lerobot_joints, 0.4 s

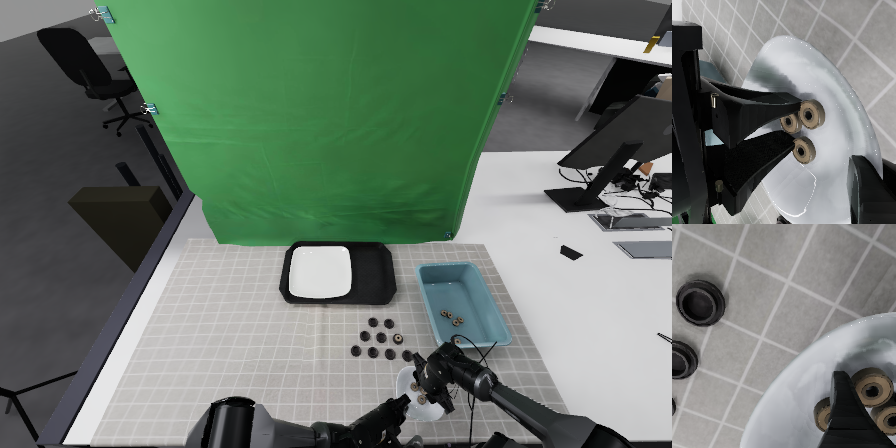R joints 33 74 -36 1 56 99, 150 -195 72, -2 0 -100, -90 -43 1, 29. L joints -88 101 -50 95 22 -26, 106 -124 83, 40 -63 -66, -37 55 -75, 3. Camera -48 33 923, 69 1 -72, 0 -100 -2
{"right_j1.pos": 33.1, "right_j2.pos": 74.3, "right_j3.pos": -35.8, "right_j4.pos": 0.5, "right_j5.pos": 55.8, "right_j6.pos": 98.9, "right_grip.pos": 29, "left_j1.pos": -87.8, "left_j2.pos": 101.3, "left_j3.pos": -50.2, "left_j4.pos": 95.5, "left_j5.pos": 21.6, "left_j6.pos": -26.0, "left_grip.pos": 3}

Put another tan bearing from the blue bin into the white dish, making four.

{"right_j1.pos": 27.5, "right_j2.pos": 71.4, "right_j3.pos": -45.4, "right_j4.pos": 0.2, "right_j5.pos": 67.4, "right_j6.pos": 101.6, "right_grip.pos": 28, "left_j1.pos": -87.8, "left_j2.pos": 101.3, "left_j3.pos": -50.2, "left_j4.pos": 95.5, "left_j5.pos": 21.6, "left_j6.pos": -26.0, "left_grip.pos": 0}
